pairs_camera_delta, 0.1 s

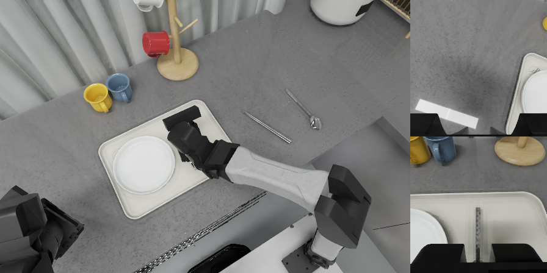R -60 27 795, -38 -33 86, 88 -42 22, 4. L -296 207 586, -35 -6 94, 63 -76 19, 30. Camera 758, 1 -43 -90

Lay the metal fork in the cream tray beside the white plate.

R: position x=-4 y=+8 z=+9 rotation rx=-0.6 ry=+0.2 rz=-1.8 grip=-4 | L: position x=+0 y=+0 z=+0 grip=-1
